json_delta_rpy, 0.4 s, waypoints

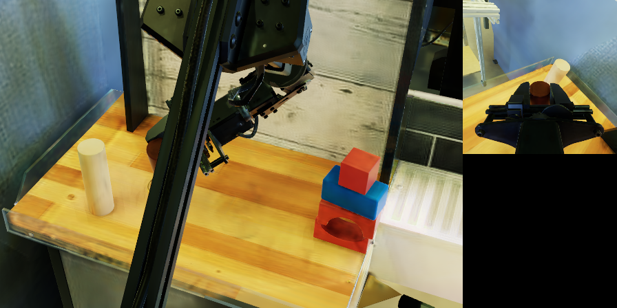R 317 161 91, -61 65 -45, 57 76 31, 27. Camera -144 -138 534, 70 33 -64, 43 -90 0

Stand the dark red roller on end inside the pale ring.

{"arm": {"position": {"x": 9.8, "y": 9.7, "z": -8.5}, "rotation": {"roll": 1.7, "pitch": 4.8, "yaw": -0.6}, "grip": 0.00}}
